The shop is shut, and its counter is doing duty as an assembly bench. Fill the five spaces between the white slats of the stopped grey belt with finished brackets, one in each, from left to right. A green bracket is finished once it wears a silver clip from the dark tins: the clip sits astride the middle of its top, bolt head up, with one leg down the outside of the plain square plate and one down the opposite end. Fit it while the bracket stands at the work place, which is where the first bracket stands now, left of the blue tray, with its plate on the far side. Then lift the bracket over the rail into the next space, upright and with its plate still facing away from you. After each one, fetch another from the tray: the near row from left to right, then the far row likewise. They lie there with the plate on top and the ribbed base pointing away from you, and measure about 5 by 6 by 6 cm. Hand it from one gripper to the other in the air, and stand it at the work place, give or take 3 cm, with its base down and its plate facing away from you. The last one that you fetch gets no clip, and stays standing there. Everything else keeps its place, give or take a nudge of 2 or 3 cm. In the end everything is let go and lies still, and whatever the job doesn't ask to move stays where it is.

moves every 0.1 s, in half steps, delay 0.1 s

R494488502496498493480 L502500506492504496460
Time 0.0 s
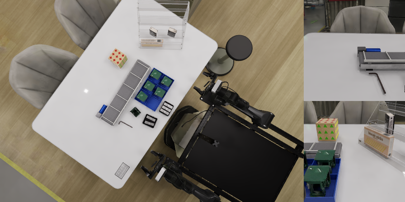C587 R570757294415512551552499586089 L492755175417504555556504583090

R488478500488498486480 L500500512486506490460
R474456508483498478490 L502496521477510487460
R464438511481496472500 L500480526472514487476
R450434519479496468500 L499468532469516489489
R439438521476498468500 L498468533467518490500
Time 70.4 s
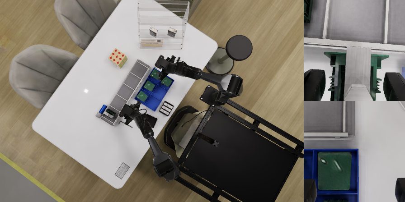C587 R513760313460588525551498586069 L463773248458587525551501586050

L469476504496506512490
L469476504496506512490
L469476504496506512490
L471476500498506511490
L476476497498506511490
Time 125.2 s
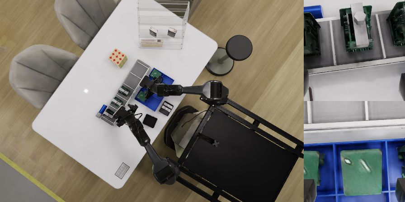C587 R494770284469593522556499583069 L456761245459583537569502572079

R476496449498506494500 L497498449500512488500
R482492459499506496500 L500502460501510487500
R492488469 L502506474504506488500
R495486474 L502506482504504488500
R496482479499504498500 L502506489505504489500
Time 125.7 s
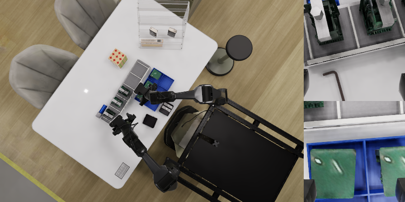C587 R488773275473594521557499582069 L454759233465586537575503566079

R498482482 L503506491505504489500
R499480484 L504508495507502488500
R501480483 L505508497507502488500
R501480480499504498500 L503508498507500488500
R501480480 L503508498507500488500
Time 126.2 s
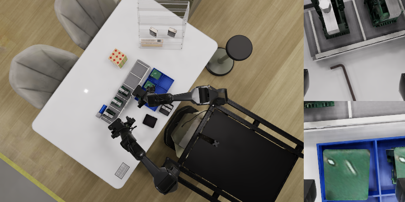C587 R485774271473594520558499582069 L453758229468587537578502563079

R505480485 L504508502508500490500
R508478490 L506510508508500490500
R511476495 L508510512509498492500
R509474496 L507510514508498490500
R509474496 L507510514509496489500
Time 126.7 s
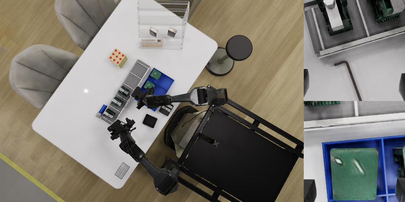C587 R485775270474594520558499581069 L453758227469588536579503562079

R509474496 L505510516511496491500
R512474497 L504508517511496491500
R512476497 L504508517509496492500
R509478496 L504508517509498492500
R508478497 L504508517511498491500
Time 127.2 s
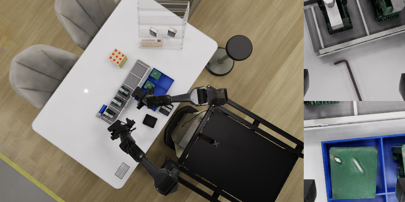C587 R485775270475595520559498581069 L453758227469588536579502562079

R508476497 L504508517509498492500
R508476497 L504508517509496492500
R508476497 L505508518511496491500
R508476497 L505508518509496492500
R508476497 L505508518509498492500
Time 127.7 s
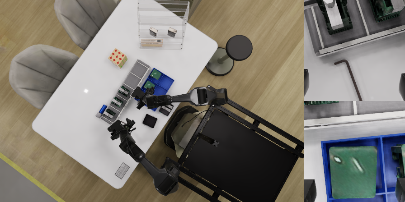C587 R485775270475595521559498581069 L453758227469588536579502562079

R505478497 L505508518509498492500
R504480499 L504508517509496492500
R503480498 L504508517509496492500
R504482499 L504508517509498492500
R504482499 L504508517509496492500
R504482499 L505508518509498492500
R504482499 L505508518509498492500
R504482499 L504508517509498492500
R503484498 L505508518509496492500
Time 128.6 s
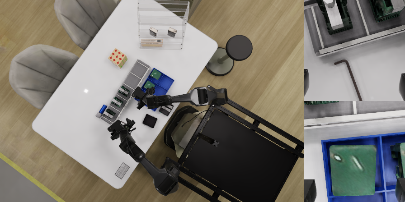C587 R485774269475595521559498581069 L453758227469588536579502562079

R502490499 L505508518509496492500
L505508518511496491500
L504508517509496492500
L504508517509498492500
R488520510498502501500 L504508517509498492500
R474540519498502504500 L504508517509498492500
R468554521 L505508518509496492500
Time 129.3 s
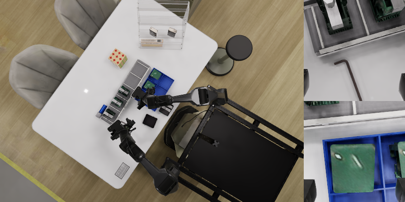C587 R485772269474594520559499581069 L453758227469588536579502562079

R466564525 L505508518509496492500
R474564522 L505508518511496491500
R479558516 L504508517509496492500
R483548514 L504508517509498492500
R486544512 L504508517509498492500
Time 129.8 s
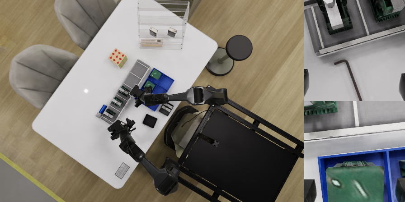C587 R481782272473594520560500580069 L453758227469588536579502562079

R493534512 L504508517509498492500
R497526509 L505508518509496492500
R498520508500500500465 L505508518509496492500
R500516507500500500465 L505508518511496491500
R500516507500500500479 L504508517509496492500
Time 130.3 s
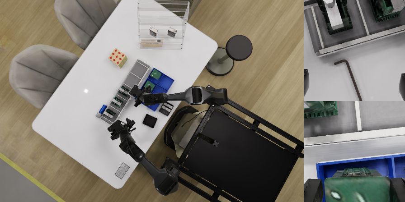C587 R479785273472594520560501580053 L453758227469588536579502562079

R500514507502500499486 L504508517509498492500
R500514507502500499486 L505508518509498492500
R500514507502500499486 L504508517509498492500
R502484506500500500490 L505508518509496492500
R503454505 L505508518509496492500
R503458505 L505508518511496491500
R499436503500498507490 L504508517509496492500
R498420501499496513490 L504508517509496492500
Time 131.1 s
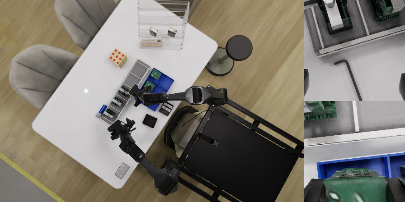C587 R480782273473594520560500580050 L453758227469588536579502562079

R497410499497496514490 L504508517509498492500
R499406491486502514490 L504508517509498492500
R503412486474510512490 L504508517509498492500
R508438480463516510490 L505508518509496492500
R512460475458520506490 L505508518511496491500
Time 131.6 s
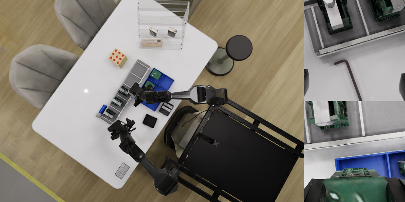C587 R480767272467593513561511578050 L453758227469588537579502562079

R512474471454524504490 L510502519512504497500
R511482466453524502490 L516494521514512503500
R513484465451524499490 L529486522517522511500
R513482465451522499490 L539478522519530514500
R507478464448524501490 L545476521520534516500
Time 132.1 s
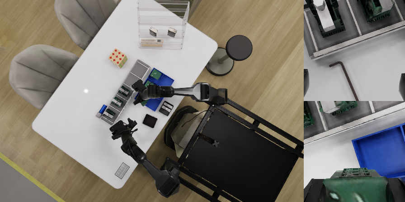C587 R482763267467594493573530561050 L456757227470585542584503555079

R505476463449524503490 L546474522520536516500
R502474463447524504490 L546474522520536516500
R502474463448524505490 L545474521522534515500
R502472463447526504490 L547474520522534515500
R502472463447526504490 L548476521520536513500
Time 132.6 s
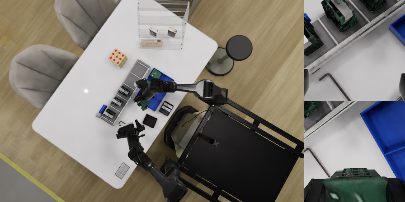C587 R484760262465589472583544536050 L466751228473577558595511529079

R501472461446526505490 L549476520521536510500
R501472461446526505490 L552478521520538508500
R500470464445528503490 L555476521522538507500
R500470464445528503490 L555476521520538506500
R501470466443528501490 L556474523522538505500
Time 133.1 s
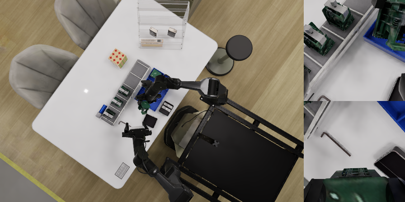C587 R487757258459579454587549507050 L477744229483568571597524501079

R500470467446526502490 L553474522521536503500
R497472473456520503490 L539482522518524498500
R495474477462518504490 L533486521517520493500
R496476479464516504490 L530488521516518492500
R496478479466514503490 L530488521517518489500
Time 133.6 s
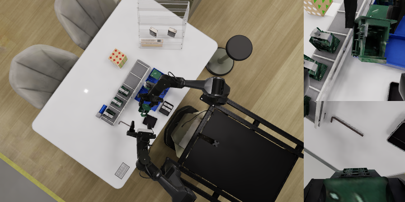C587 R488755254452568444586548483050 L485739230492561579591536481079

R495478482469512504490 L528488520516516487500
R495480484473510503490 L523492521514510486500
R495480484475508502490 L520494520513508484500
R495480484475508502490 L522492522513510484500
R495480484473510503490 L523492521513512484500
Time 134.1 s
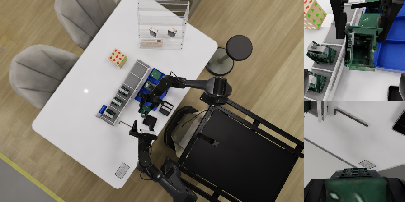C587 R489754252448562441585546473050 L488737230497558581587542473079

R496480486473510503490 L522490522513510484500
R495482489478506503490 L516492521512506482500
R493482490482504502490 L512496521513502480500
R493484490485502503490 L510496522512500478500
R493484490484502501490 L509498521512500478500
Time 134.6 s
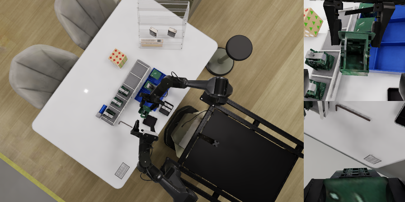C587 R489753252446559440584544468050 L490736230500557582584545468079

R493484490485502503490 L509498521511500476500
R493484490485502503490 L509498521511500476500
R493484490485502503490 L509498521511500476500
R493484490485502503490 L507498522509498477500
R493484490485502503490 L507498522509498477500
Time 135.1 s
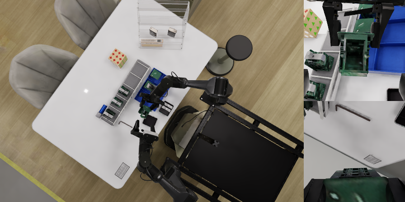C587 R489753252446558439584544468050 L490736230501557582584545468079

R494486492487502502490 L507498522511498476500
R496492493488502500490 L504498521510498479500
R498496497493502500490 L504498521510498479500
R499498496 L506498520510498479500
L504498521510498479500
